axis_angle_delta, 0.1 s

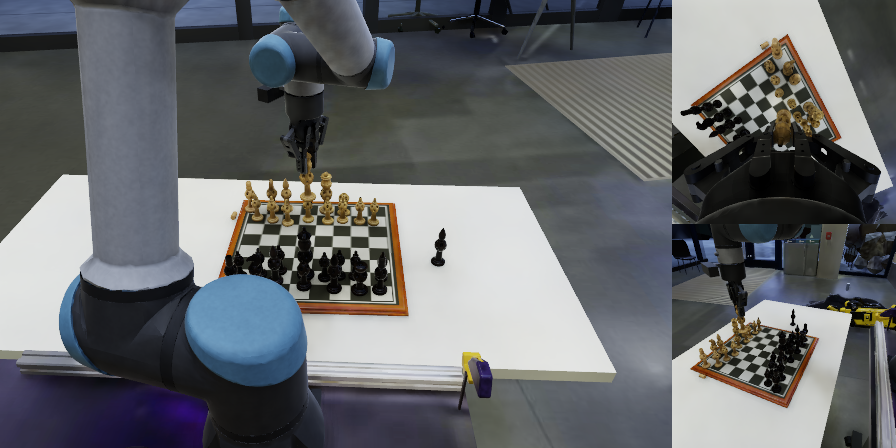R 560 -18 181, -1 1 -100, 84 -54 -1, 24. Camera -351 -99 685, 81 2 -59, 2 -100 -1

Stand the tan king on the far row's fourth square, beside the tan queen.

position: 5.3 0.3 4.4; rotation: -0.26 -0.96 0.03 0.5; gripper: 0.0
